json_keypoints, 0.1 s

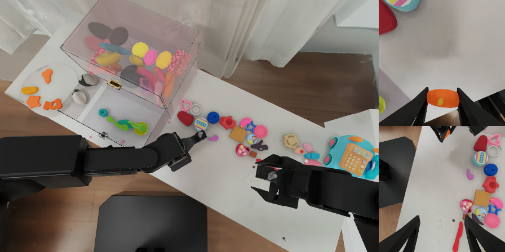R 327 -373 205, 12 48 -87, 97 -25 0, 60. L 394 -152 74, 3 -6 -100, -86 -51 0, 38. Camera 339 -188 686, 24 0 -97, 2 -100 1
{"right": {"points": [312.4, -430.4, 309.5, 288.3, -362.6, 205.4, 366.1, -382.7, 205.3]}, "left": {"points": [390.2, -144.7, 193.3, 369.2, -167.0, 73.7, 419.0, -137.2, 73.5]}}

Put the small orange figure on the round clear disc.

{"right": {"points": [312.4, -430.3, 309.5, 287.8, -362.2, 205.6, 366.4, -382.5, 205.4]}, "left": {"points": [380.0, -120.7, 254.2, 366.1, -147.4, 135.1, 411.3, -120.3, 135.4]}}
